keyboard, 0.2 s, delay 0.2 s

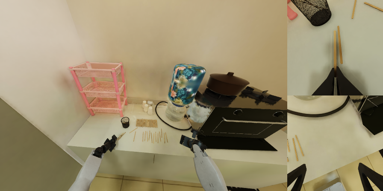R 371 664 327, 25 79 56, 89 3 -45, 89. L -266 825 413, 32 58 75, 77 31 -56, 4. Base. Camera 853, 1 56 83, 100 -2 0

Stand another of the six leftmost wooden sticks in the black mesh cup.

L> d3 r42 w18 k1 e3 j7 x4
